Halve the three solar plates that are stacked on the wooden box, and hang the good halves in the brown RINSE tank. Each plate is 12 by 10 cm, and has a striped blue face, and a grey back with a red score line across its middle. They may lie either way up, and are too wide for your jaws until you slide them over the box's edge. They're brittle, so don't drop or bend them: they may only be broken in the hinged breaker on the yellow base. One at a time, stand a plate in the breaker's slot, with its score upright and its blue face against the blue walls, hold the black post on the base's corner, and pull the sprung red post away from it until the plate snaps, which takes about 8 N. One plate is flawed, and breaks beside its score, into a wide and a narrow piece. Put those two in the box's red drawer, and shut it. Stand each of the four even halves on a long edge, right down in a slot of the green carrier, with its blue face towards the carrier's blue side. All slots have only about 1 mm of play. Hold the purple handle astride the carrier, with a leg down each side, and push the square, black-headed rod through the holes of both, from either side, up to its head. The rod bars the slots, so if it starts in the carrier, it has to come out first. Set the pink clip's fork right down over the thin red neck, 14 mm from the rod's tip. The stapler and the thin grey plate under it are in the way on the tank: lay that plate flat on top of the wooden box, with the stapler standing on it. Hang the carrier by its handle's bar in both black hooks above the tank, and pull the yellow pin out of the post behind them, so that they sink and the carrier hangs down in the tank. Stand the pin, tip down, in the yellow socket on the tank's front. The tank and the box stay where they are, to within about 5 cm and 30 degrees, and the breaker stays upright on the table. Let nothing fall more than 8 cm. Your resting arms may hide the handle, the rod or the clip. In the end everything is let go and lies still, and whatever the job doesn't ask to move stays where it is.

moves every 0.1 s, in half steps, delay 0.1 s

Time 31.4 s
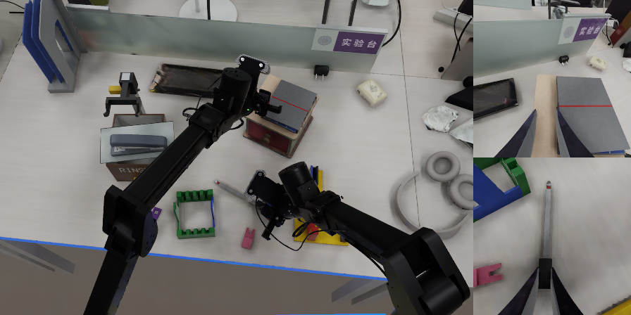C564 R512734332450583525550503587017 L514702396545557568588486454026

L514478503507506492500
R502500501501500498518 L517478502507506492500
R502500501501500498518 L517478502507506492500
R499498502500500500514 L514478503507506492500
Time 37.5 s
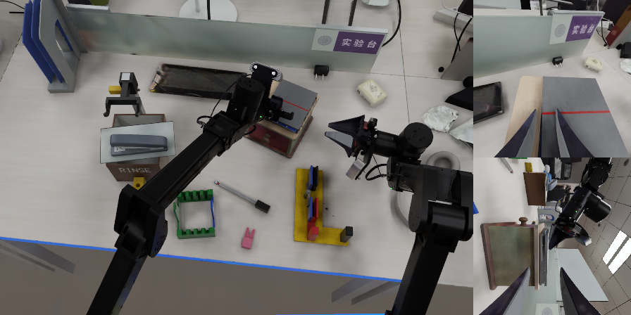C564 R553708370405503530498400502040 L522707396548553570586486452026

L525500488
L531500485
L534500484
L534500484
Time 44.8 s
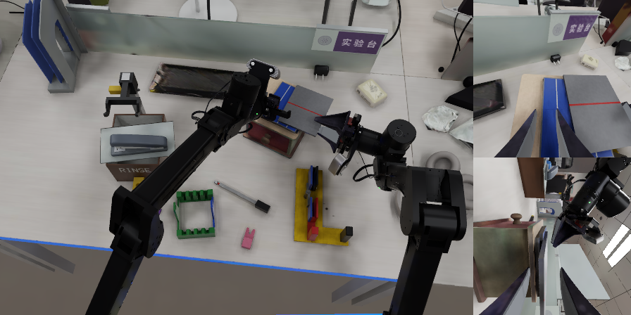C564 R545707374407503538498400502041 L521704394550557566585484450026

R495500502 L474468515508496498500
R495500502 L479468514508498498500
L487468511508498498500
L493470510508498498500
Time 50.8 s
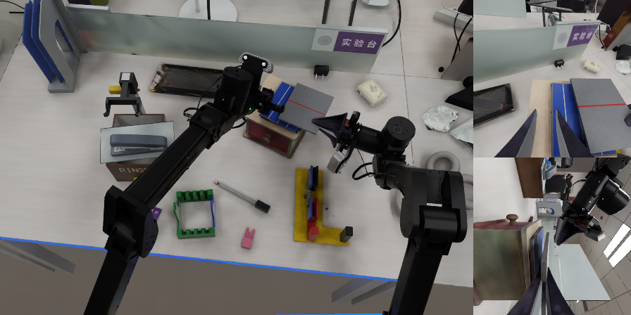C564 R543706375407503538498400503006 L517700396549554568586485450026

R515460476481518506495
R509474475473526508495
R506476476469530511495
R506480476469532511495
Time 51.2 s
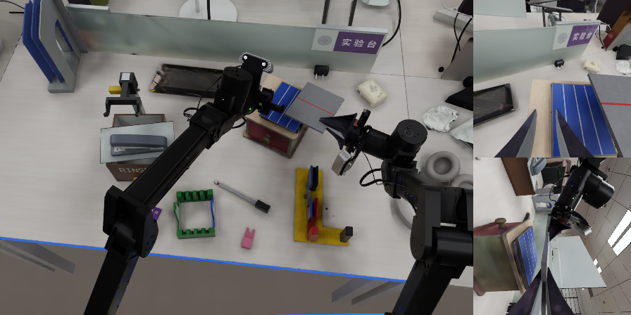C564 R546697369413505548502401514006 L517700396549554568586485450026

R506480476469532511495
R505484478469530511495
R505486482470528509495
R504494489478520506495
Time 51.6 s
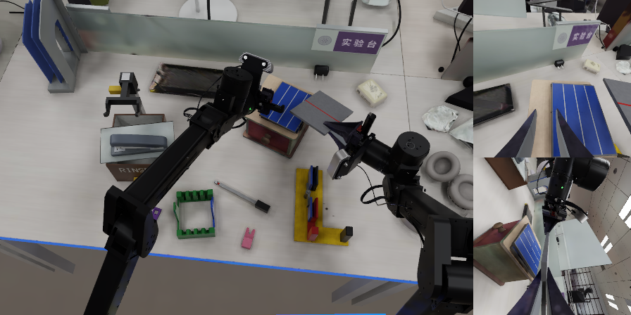C564 R547693365424511564512406531006 L517700396549554568586485450026

R504496489480518507495
R503498486480520507495
R500492487480520507495
R502494488477522508495
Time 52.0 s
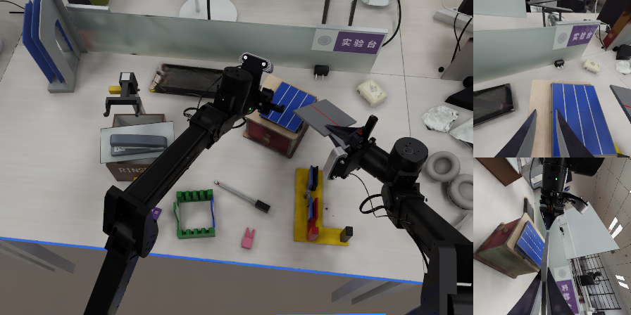C564 R547692363432517571520411540006 L517700396549554568586485450026

R503498486472526510495
R501500489477520508495
R501500494488510505495
hold
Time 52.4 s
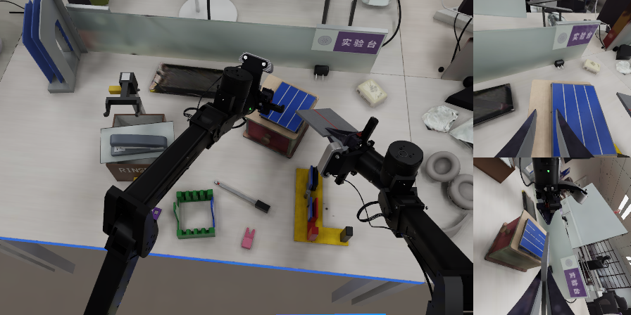C564 R547691361440524576529418549006 L517700396549554568586485450026

hold
R501496498
R501496498
R498496499
R498496499
R498494499
R500494500
R500496500
R500496500
R498494499
R498494499
R498496495491512504495
R500496488480524507495
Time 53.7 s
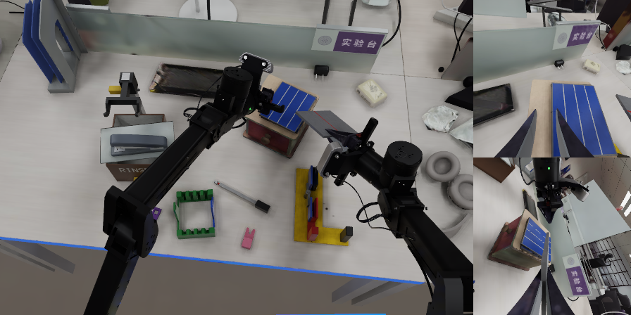C564 R547691360442526577531419550006 L517700396549554568586485450026

R500498487472530510495
R505504487469530511495
R507502488467532510495
R505498487469532511495
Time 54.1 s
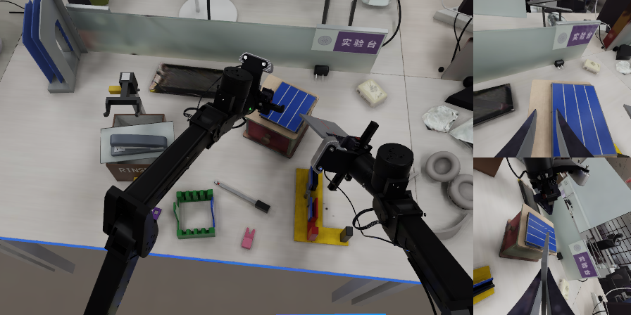C564 R547691358455537581544430556006 L517700396549554568586485450026

R503498486469532511495
R503500486469532511495
R503500486469534511495
R506500485471534512495
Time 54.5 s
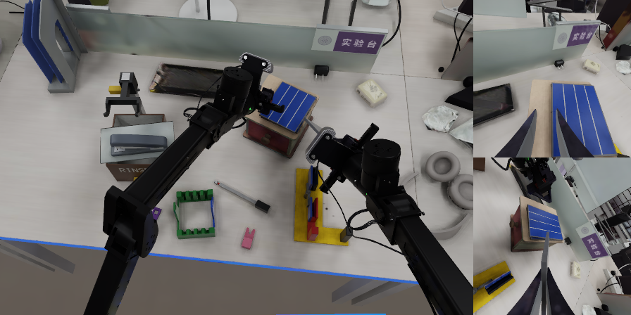C564 R547691355468551580558444559006 L517700396549554568586485450026

R506500485471534512495
R504500484469532511495
R504500484469532511495
R505504482467534510495
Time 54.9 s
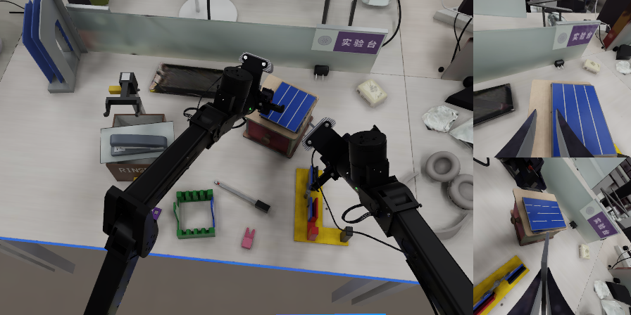C564 R547690353480564575573458555006 L517700396549554568586485450026

R505506482467534510495
R503506481467534510495
R504506480467534510495
R504504480469534511495
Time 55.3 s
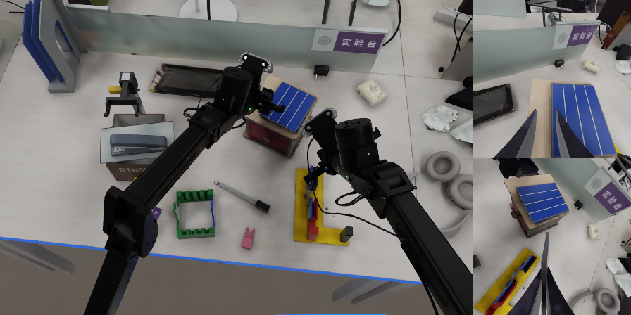C564 R547690351489575565584471547006 L517700396549554568586485450026

R503506481470534509495
R503510481468532508495
R502512483468532508495
R504514484466534509495
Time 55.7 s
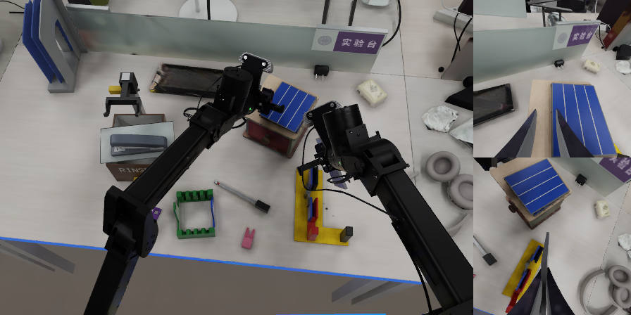C564 R546690349497587550594486531006 L517700396549554568586485450026

R500516487467534510495
R499518486467532510495
R498520487466532509495
R498520487466532509495
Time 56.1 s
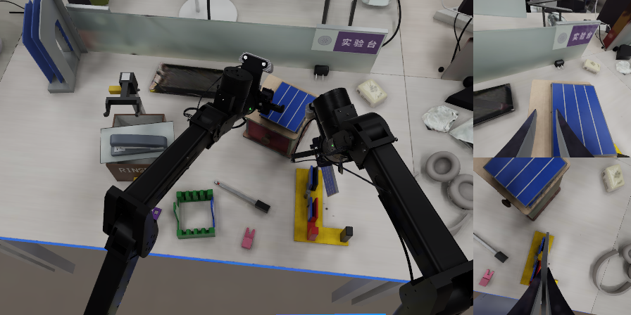C564 R545693349499595532599496514006 L517700396549554568586485450026

R500522487466532509495
R500522487466532509495
R500522487477522505495
R501520485486512501495
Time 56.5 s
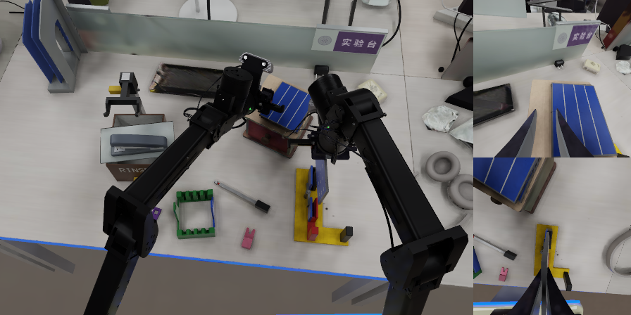C564 R545697349499599515600502495006 L517700396549554568586485450026

R501516489493506501495
R502518492493504501495
R501520494495504502495
R502520496496504500495
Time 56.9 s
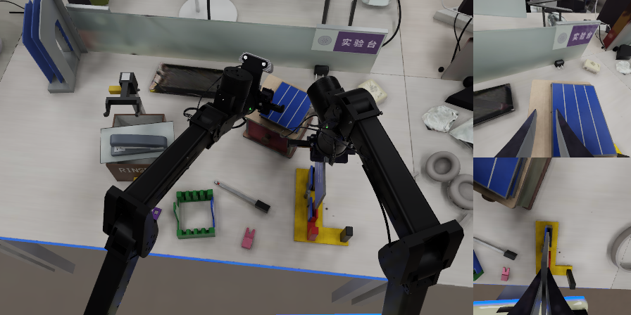C564 R545699348498599511600503491006 L517700396549554568586485450026

R502514496
R501506494
R501504494
R503502495
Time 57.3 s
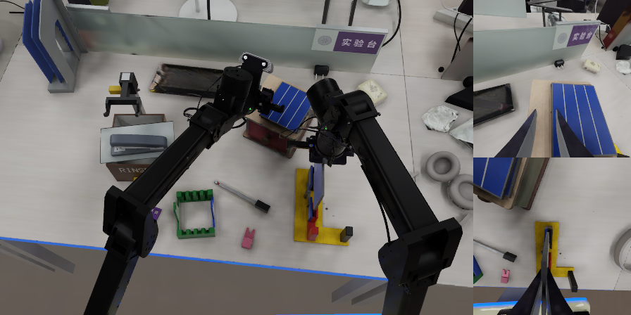C564 R545701348498599510599503490006 L517700396549554568586485450026

R504502493
R503502495
R501502494
R501502494
R503502495
R503502495
R503502495
R503502495
R501502494
R501502494
R503502495
R502502496
R502500496 L515516497
R502500496 L528530495
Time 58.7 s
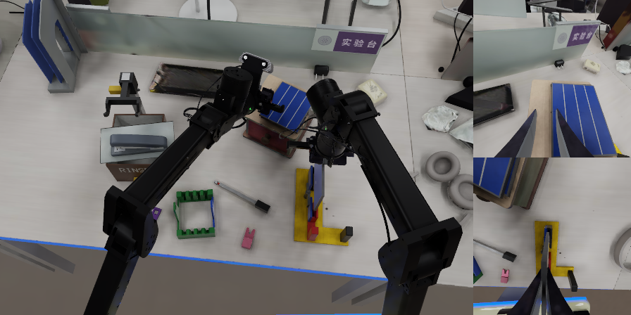C564 R545701348498599510599503490006 L517700396549554568586485450026

R502500496 L527540496
L527550492
L514548496
L505540503
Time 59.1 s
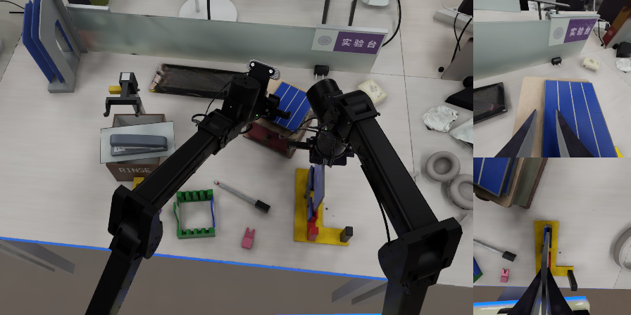C564 R545701348498600509599503490006 L521705395549554568585486450026

L503526504
L501518503
L502514501
L504512500
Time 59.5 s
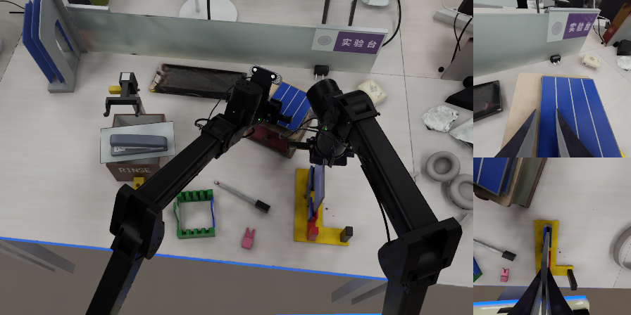C564 R545701348499600509599502490006 L522708394550553568585486449026

L515512494
L522512489
L528512486498498499500
L532510483
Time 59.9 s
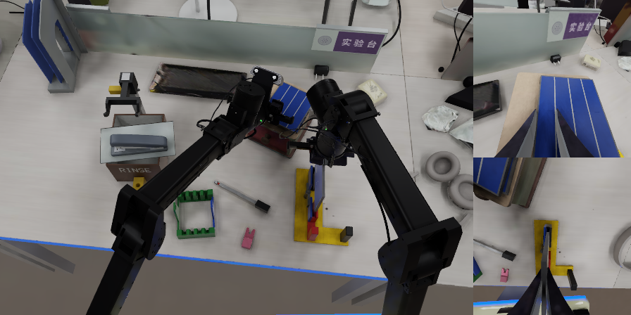C564 R545701348499600509599502490006 L524708394549553569586486451026

L522510489
L518510492
L515512494
L515514494
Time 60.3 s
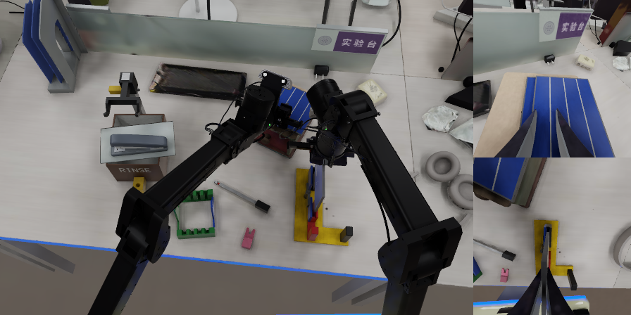C564 R545701348499600509599502490006 L528707391550553569585485450026

L513514493
L514514492
L513512493
L509512496
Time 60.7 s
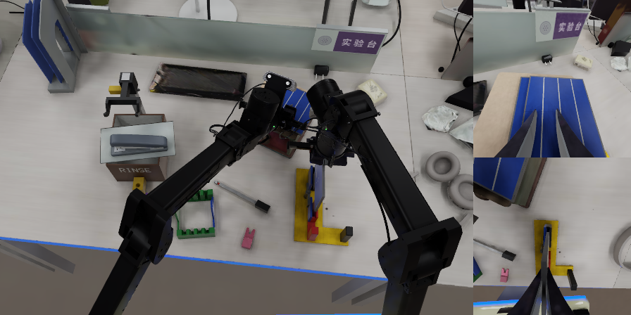C564 R545701348499600509599502490006 L530707390550553569585485450026

L506512497
L503512499
L502514501
L502516501
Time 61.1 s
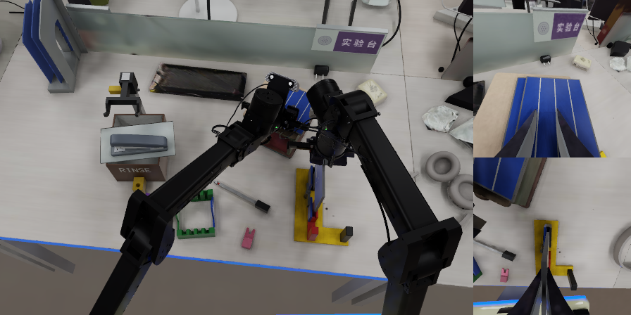C564 R545701348499600509599502490006 L532707389550553569585485450026

L501516498
L501514498
L501514498
L500512500
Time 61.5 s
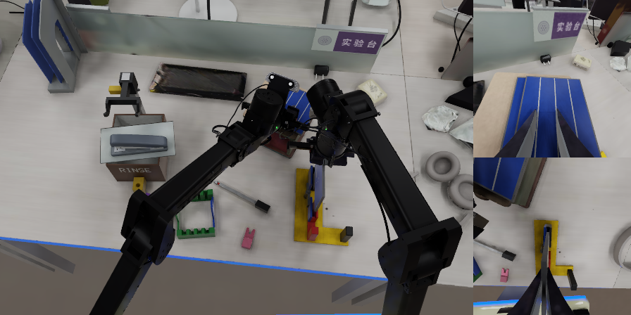C564 R545701348499600509599502490006 L532707389549553569585485450026

L500512500
L500512500
L500512500
L500512500
L500512500
L500512500
L500510500
L500510500
L500512500
R530502500 L506510497
R555502500 L510510494
R559498500 L511510492
R544494499 L510510494
R533496498 L506510497
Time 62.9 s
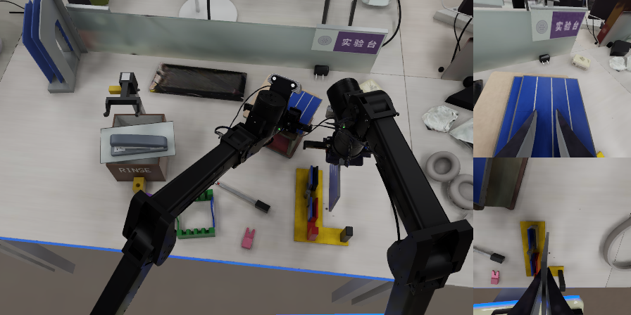C564 R554702348499600508599502487006 L533708389549553569586485450026

R528496499 L505510498
R522496501 L505510498
R521498500 L504510497
R514498499 L504510497
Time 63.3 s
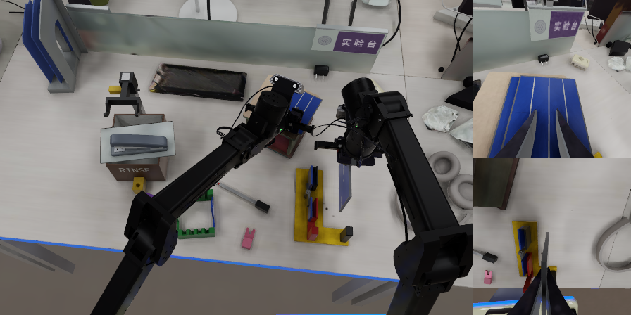C564 R560702348499600508599502488006 L534708388549553569586485450026

R513496500 L504510497
R509496500 L504510497
R503496499 L507510495
L510510494
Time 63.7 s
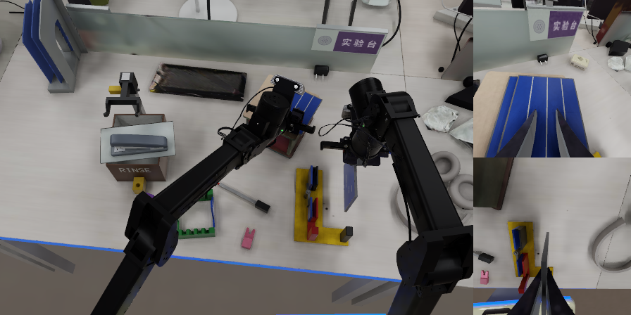C564 R563702348499600508599502489006 L535708388549553569586485450026

R496496498 L510512494
R496498498 L506510497
L502510501
L500510500
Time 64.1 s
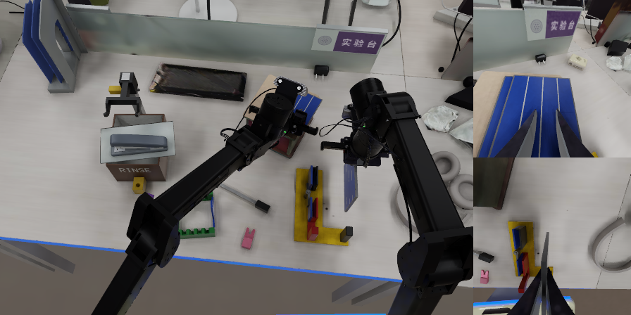C564 R563702347499600509599502489006 L536708387549553569585485450026

L500510500
L500512500
L500510500
L500510500
L498510499
L500510500
L500510500
L500510500
L500510500
L498510499
L494496503
L488478509
L473482517
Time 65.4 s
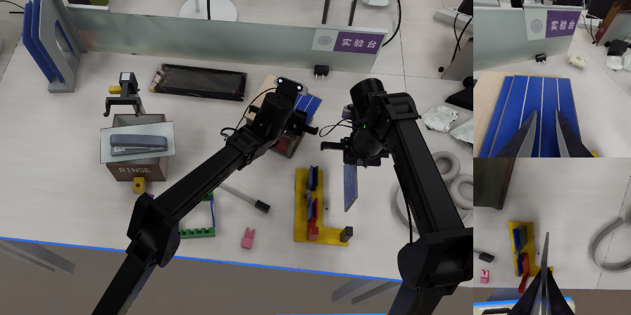C564 R563702347499600509599502489006 L536706387549553569586485450026

L459500525
L447512530
L447498530
L471498520
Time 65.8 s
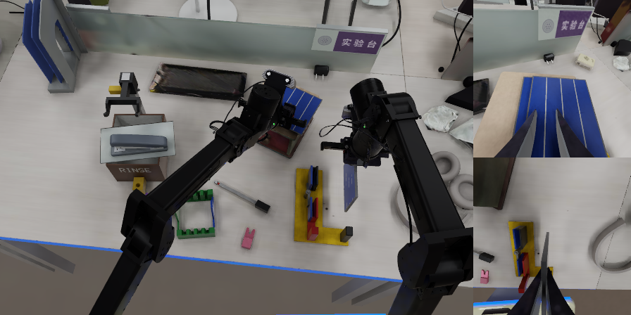C564 R563702347499600509599502489006 L528707392548555568586485452026

L488506509
L503522499
L509524496
L506516497
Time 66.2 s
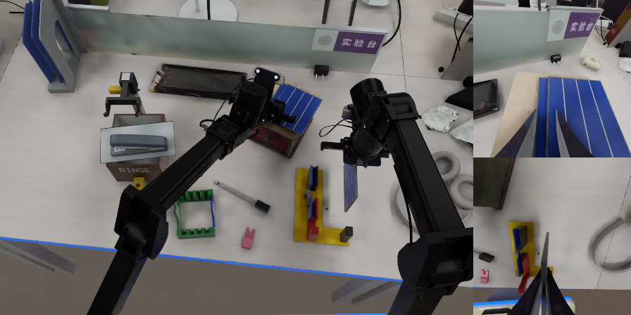C564 R563702347499600509599502489006 L524709395548553570586485452026

L504516493
L504516493
L505516491
L505514491
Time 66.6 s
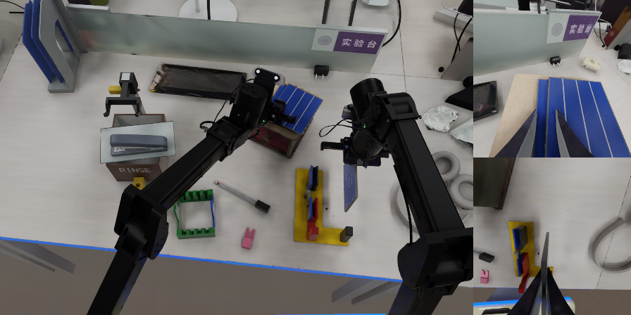C564 R563702347499600509599502489006 L524709395549552570586485452026

L505516491
L515516485
L524516481
L522516480495502502500
L519516485
L514516492
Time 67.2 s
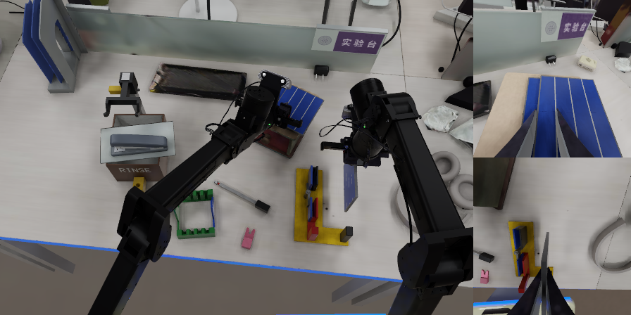C564 R563702347499600509599502489006 L528708392549552570586485451026

L514516492
L511516492
L513514489
L516514488
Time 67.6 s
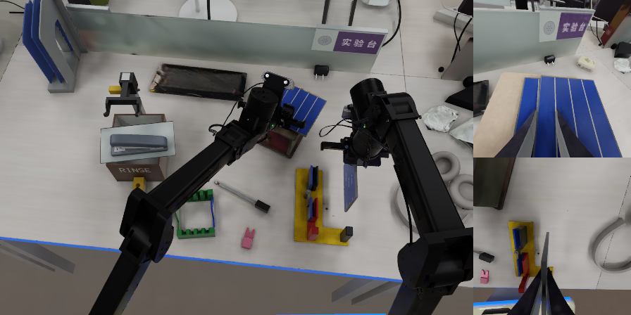C564 R563702347499600509599502489006 L529708392549552570586485452026

L512512491
L511512492
L507510495
L505510496
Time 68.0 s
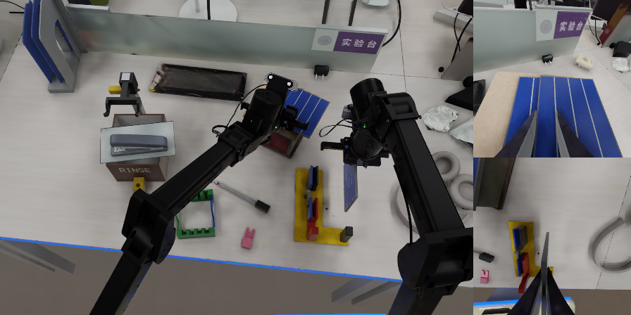C564 R563702347499600509599502489006 L531708390549553570586485451026

L505510496
L504510497
L504510497
L504510497
L504510497
L504510497
L502510496
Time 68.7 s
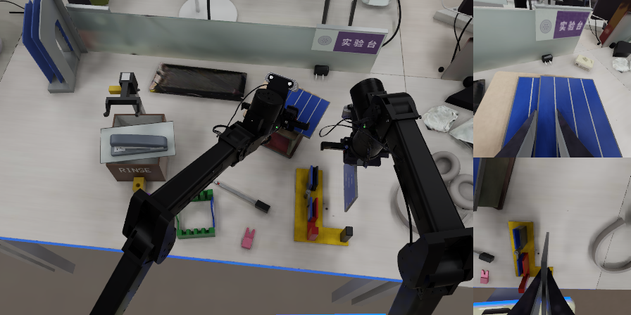C564 R563702347499600509599502489006 L531709390548553570586485452026

L502510496
L502508496
L502508496
L502508496
L502508496
L492504502
L482496508
L478474511
L477452508
L466438491
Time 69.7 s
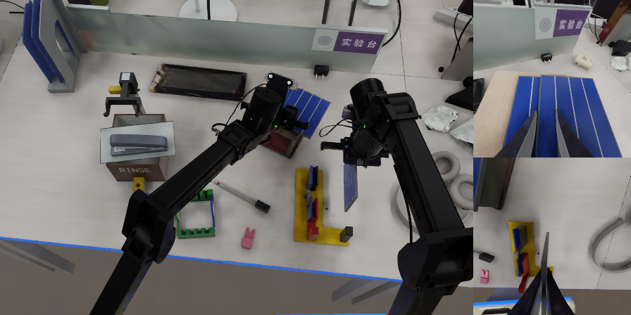C564 R563702347499600509599502489006 L531707390549554568586484451026

L459438471
L461448451504506500500
L466452441507510499500
L481466460507508499500
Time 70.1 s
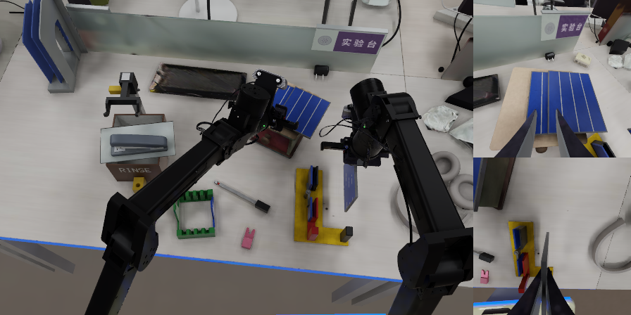C564 R563702347499600509599502489006 L523701383549557566586485451026

L497484460507518499500
L509504446508528502500
L510502453506526501500
L515496451509526500508
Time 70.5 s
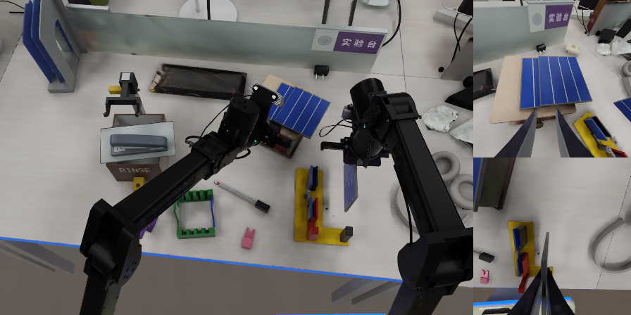C564 R563702347499600509599502489006 L521702375554557561581486443026

L513500443511530501508
L511502451509528500505
L511502447509530500506
L507504440510532499505
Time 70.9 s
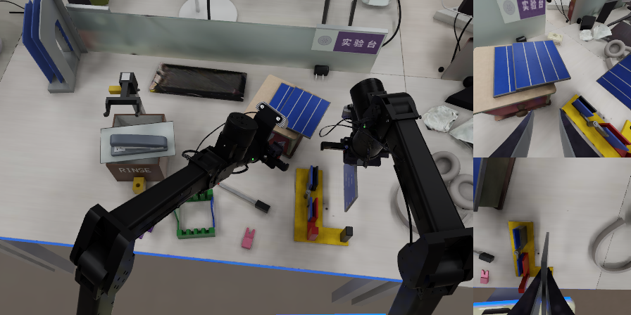C564 R563702347499600509599502489006 L524707362564558550568488428034

L506502444510528499500
L507502440511530497505
L508504436511532497505
L507500445509530496500
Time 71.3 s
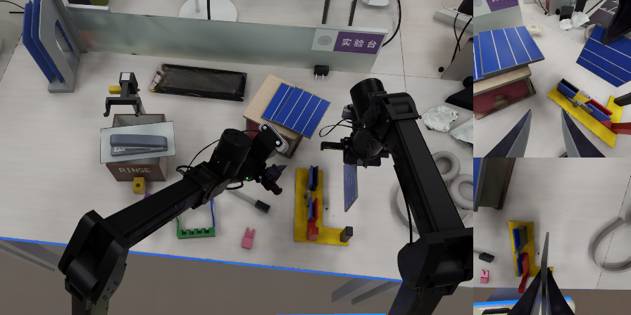C564 R563702347499600509599502489006 L525711350572558539554490416041

L511502442510532494500
L512502436513536493500
L511498451510528494500
L513498450511532492500
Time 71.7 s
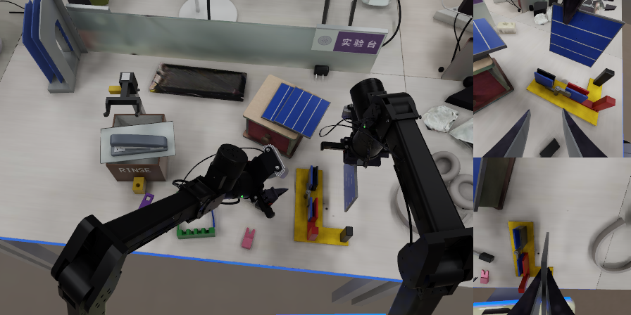C564 R563702347499600509599502489006 L526715338579556525536491407042

L514502441512536491500
L510500456509528491500
R472492501 L510498456511528492500
R445484500 L512498452512530491500
